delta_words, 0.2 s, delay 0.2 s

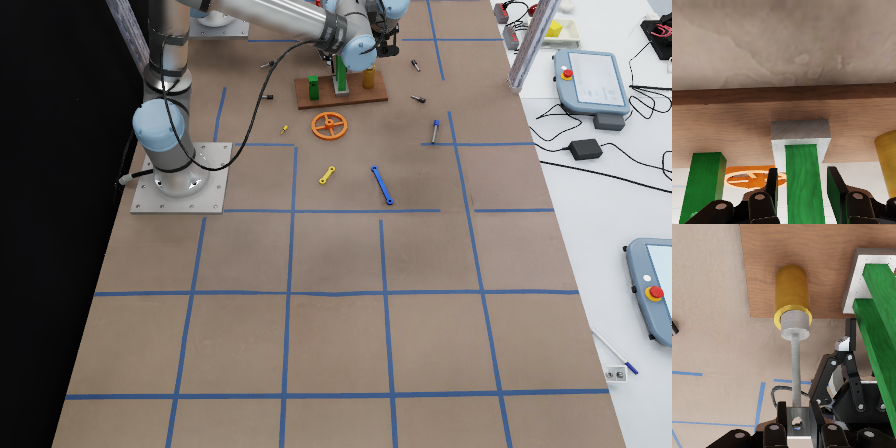R 101 832 1135, -8 78 62, -99 0 -14, 20. L 9 956 1150, 12 67 -73, 99 -2 14, 38. Camera 1018, 0 86 51, 100 0 0

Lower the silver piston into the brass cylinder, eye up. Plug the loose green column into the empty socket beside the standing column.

R down 6 away 9 tipaway 0 close 20 L right 0 open 1
